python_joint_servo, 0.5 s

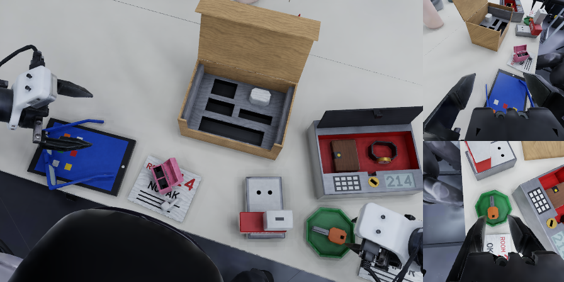R joints -31 -91 45 5 36 -11 63, 216 -232 53, 4 54 -84, 100 -7 0, 33. L joints -6 62 20 3 -27 19 -83, 240 226 101, 32 -76 -56, -90 -43 8, 82. Camera 96 -36 669, 29 10 -95, 33 -94 0
right.servo_j([-0.544, -1.584, 0.784, 0.088, 0.634, -0.185, 1.097])
right.gripper.move(0.033)
left.servo_j([-0.098, 1.089, 0.344, 0.051, -0.464, 0.334, -1.454])
left.gripper.move(0.082)

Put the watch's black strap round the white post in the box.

right.servo_j([-0.478, -1.751, 0.751, -0.077, 0.970, 0.066, 0.827])
right.gripper.move(0.042)
